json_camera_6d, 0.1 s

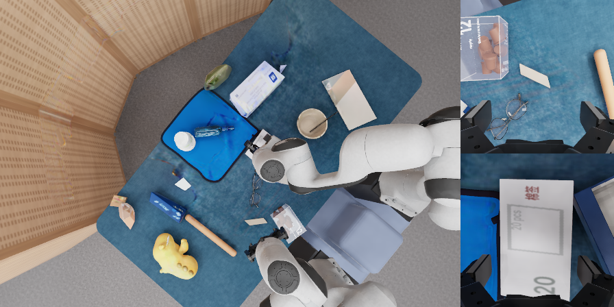R 117 -8 1125, -2 -18 98, 79 60 13, 85. L 112 286 925, -1 5 100, -84 54 -4, 85. Camera 1167, 0 -5 -100
{"right": {"position": [0.117, -0.008, 1.125], "rotation": [0.610, -0.781, -0.131, 0.792, 0.597, 0.128], "gripper": 0.085}, "left": {"position": [0.112, 0.286, 0.925], "rotation": [0.542, 0.839, -0.039, -0.840, 0.541, -0.036], "gripper": 0.085}}

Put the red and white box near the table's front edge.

{"right": {"position": [0.108, -0.015, 1.138], "rotation": [0.621, -0.774, -0.126, 0.784, 0.609, 0.124], "gripper": 0.085}, "left": {"position": [0.112, 0.286, 0.925], "rotation": [0.543, 0.839, -0.040, -0.840, 0.542, -0.036], "gripper": 0.085}}
